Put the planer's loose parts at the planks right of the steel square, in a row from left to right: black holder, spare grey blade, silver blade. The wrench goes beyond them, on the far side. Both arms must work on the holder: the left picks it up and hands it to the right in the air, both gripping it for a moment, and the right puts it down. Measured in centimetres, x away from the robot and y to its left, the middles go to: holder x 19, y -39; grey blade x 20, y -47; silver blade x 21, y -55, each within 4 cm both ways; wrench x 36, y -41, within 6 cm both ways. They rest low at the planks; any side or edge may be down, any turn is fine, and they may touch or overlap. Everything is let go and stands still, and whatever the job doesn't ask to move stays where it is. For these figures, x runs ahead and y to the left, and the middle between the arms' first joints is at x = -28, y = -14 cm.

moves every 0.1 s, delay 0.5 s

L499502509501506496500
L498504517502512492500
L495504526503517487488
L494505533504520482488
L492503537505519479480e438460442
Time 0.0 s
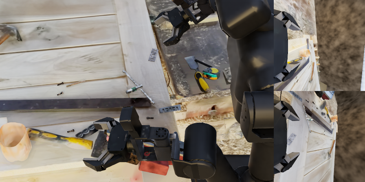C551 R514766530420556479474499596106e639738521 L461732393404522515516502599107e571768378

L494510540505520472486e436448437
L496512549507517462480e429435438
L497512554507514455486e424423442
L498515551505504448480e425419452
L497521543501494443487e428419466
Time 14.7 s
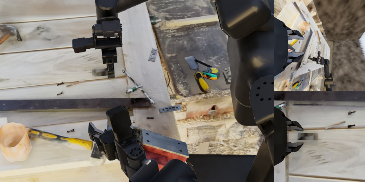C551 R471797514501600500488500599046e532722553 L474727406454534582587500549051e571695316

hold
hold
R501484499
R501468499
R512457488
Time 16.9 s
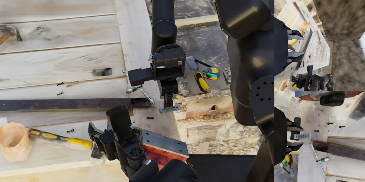C551 R522786467502600500480501598042e530721551 L474727406454534582587500549051e571695316

R500516500
R503519500
R503518500501499499500e492493496
R503513500e490488495
R499507502
R499504501500499500460
R500502500500499500460
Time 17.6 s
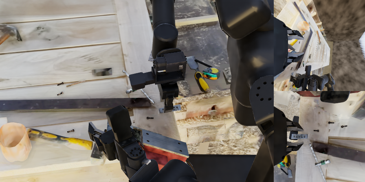C551 R522791467500600500480500598042e529721550 L474727406454534582587500549051e571695316

R501501499500500500470e494491498
R502500500500500500480e494492497
R502500500500499500480
R502500501500500500480
hold
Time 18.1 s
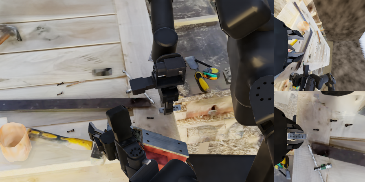C551 R522794467500600500479500598021e527718549 L474727406454534582587500549051e571695316

hold
hold
hold
R499484501
R498467502
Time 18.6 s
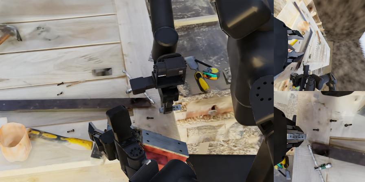C551 R522794467500600500479500598021e526716550 L474727406454534582587500549051e571695316

R478463518
R462469535500501501490e511461525
R448483547500504501490e516465526
R445493551500503501490
R446499553501504501490
R447499552501504501490
R447499552500503501490
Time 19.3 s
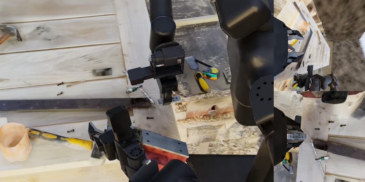C551 R517782474502600500479501598021e528709554 L474727406454534582587500549051e571695316

R446498553500503501490
R446497553501504501490
R446497551501503501490
R447499550500503501490
R447500551500504500490e477506476
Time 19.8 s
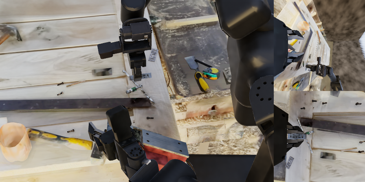C551 R491781499501600499482501598021e532699561 L474727406454534582587500549051e571695316

R458516540500503500490e477513474
R471533526
R489533510
R497524502
R500518498
